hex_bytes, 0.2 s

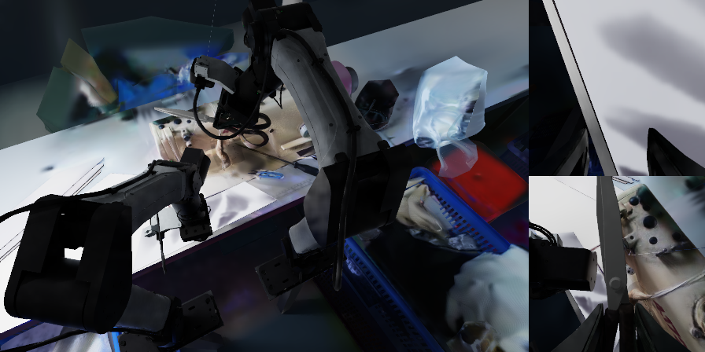R -88 422 396, -64 77 3, 7 2 100, 24. L -161 681 264, 0 100 -3, -28 3 96, 44. Camera 703, 0 85 53, 100 0 0

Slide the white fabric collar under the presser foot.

800800800800800800FFF8028038408008008008DD
